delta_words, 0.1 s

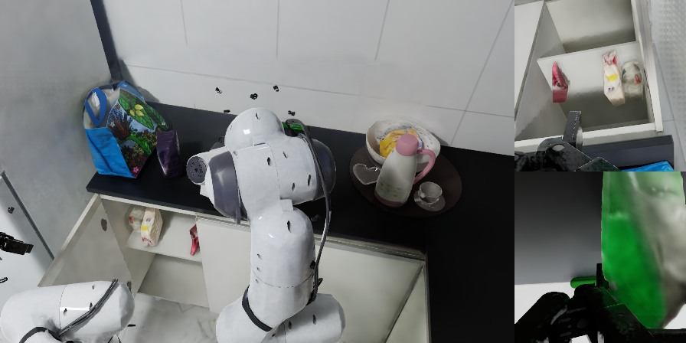R -35 968 989, 34 63 70, -91 1 43, 51. L -606 892 629, 19 88 43, -92 1 40, 88. Camera 1058, 0 71 70, 100 0 0

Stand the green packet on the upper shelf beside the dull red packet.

R right 0 tipaway 0 close 40 L right 0 tipaway 0
